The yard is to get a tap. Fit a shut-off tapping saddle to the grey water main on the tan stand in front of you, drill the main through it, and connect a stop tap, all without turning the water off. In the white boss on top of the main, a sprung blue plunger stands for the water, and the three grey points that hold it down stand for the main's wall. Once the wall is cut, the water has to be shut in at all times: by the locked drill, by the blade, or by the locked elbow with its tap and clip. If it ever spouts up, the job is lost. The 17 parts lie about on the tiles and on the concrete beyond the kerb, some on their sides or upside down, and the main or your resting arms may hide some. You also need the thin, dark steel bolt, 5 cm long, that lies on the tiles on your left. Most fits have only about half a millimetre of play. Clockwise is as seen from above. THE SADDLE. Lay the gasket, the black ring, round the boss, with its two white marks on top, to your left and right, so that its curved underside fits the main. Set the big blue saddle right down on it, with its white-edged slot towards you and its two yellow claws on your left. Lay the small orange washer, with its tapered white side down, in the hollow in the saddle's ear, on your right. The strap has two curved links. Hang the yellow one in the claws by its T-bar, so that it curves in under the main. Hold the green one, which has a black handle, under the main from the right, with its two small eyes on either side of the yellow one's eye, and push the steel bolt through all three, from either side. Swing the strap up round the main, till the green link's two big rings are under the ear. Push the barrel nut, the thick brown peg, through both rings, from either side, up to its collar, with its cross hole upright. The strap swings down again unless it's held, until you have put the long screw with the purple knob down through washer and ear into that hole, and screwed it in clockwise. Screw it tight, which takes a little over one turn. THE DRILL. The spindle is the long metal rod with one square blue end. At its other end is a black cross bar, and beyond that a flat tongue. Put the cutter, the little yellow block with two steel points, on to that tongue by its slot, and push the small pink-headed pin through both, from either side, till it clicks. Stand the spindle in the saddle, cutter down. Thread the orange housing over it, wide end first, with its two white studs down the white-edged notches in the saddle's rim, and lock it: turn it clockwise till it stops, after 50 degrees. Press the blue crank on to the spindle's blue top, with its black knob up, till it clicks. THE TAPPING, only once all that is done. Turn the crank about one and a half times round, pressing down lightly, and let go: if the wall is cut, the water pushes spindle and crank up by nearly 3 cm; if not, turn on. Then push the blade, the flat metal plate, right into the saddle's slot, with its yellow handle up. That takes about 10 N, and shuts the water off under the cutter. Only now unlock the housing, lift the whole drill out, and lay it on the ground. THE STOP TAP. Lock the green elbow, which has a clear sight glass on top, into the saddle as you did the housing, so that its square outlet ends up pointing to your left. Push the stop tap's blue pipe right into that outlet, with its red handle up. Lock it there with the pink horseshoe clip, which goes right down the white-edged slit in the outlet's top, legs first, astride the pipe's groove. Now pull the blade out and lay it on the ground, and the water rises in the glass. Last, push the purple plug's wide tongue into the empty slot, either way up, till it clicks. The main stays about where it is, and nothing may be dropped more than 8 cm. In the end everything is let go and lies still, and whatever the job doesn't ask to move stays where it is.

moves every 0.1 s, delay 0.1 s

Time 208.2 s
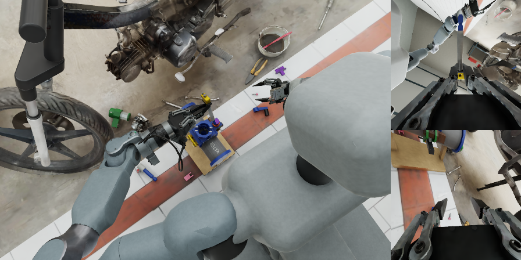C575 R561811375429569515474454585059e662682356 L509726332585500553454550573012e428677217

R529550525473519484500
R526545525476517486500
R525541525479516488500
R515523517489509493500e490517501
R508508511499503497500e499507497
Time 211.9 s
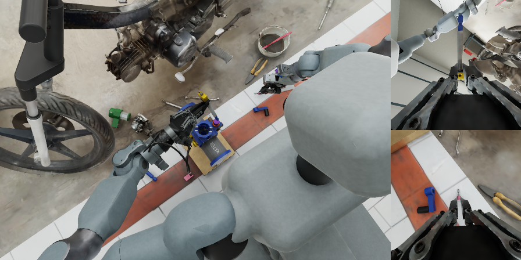C575 R572838385453588495492501600009e651696360 L508725334573488567450558565012e429679215

R484450489515492508491 L502501494498483482490
R471446481524488512491 L503501494498485484490
R463443469525486513491 L503500496499492490490
R465444467524486513491e519482485 L503501497500498497490e506509492
R467444471524487513491e515486487 Le506505490
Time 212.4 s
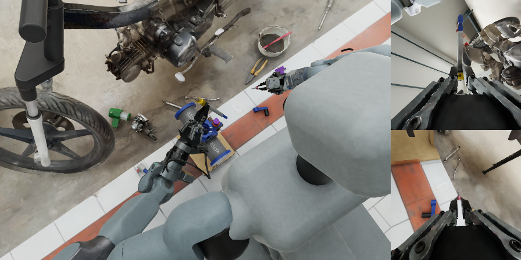C575 R562812381439577518478462590009e662682357 L508725332551474582453572551012e432685213

R468445474524488512491
R468446475524487512491
R469446474524486513492
R471448476523487512492
R471448477523488512491
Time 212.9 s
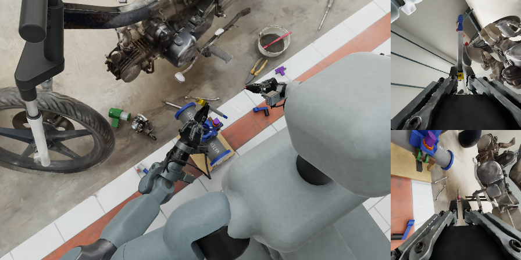C575 R545783370418548530474421556009e667678353 L508725332550474582453571552012e433686211

R469447478523487513492 Le504503493
R469448478523487513491 Le505504492
R469447480523488513492e500510496
R469447480523487513491e500512496
R468446481524488514491
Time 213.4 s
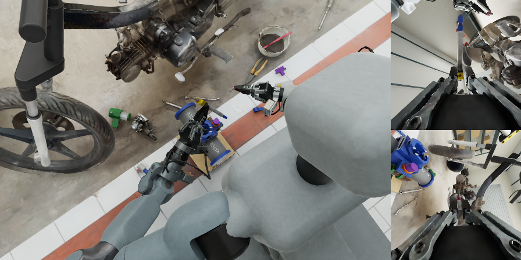C575 R530755358404515522487401511009e666680352 L508725332550474582452571552012e434687209

R468446483524488515492
R468446482523488516491
R469447484523489515491 Le504504494
R472453486520490513491 Le505504493
R475456488518491513491
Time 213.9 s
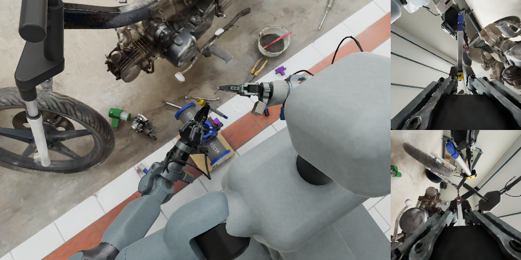C575 R514728347401484500515406470009e663687354 L508725332551474582453571552012e435688209

R481474488512494509491e490518501
R485491488505498504491e493517498
R493501493
R498500498
hold
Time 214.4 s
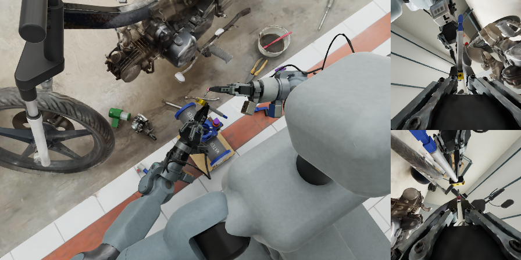C575 R507719342404475490527413458009e659694355 L508725332550474582452571552012e436688208

hold
R498501498
R497503496500499500491
R497503495
R497504495
R497503496
R498502497
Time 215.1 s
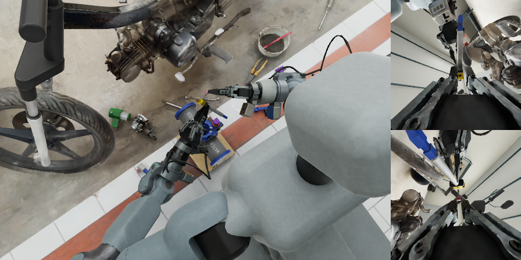C575 R506720340404474489528413459010e658695355 L508725332550474582452571552012e436688208

R498502497
R498502496
R498502496
R498501496
R498501498
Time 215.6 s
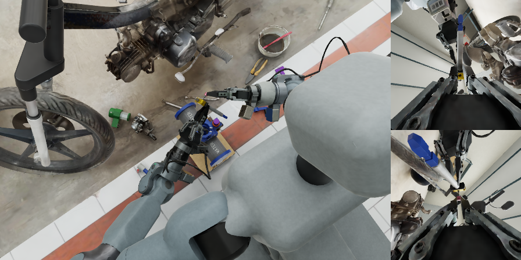C575 R505720338404475489528413459010e657696354 L508725332550474582452571552012e436688208

hold
hold
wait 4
R499501498
R498501496
R497501495
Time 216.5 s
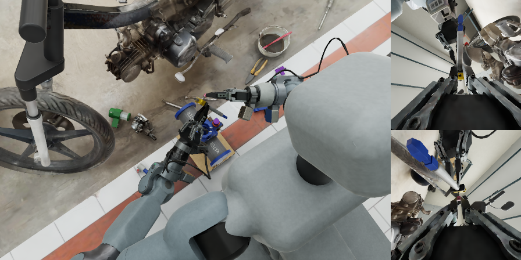C575 R504721337404475489528413459010e657697354 L508725332550474582452571552012e436688208

R497501494
R497501494
R497501495
R497501494
R497501492 L502499500
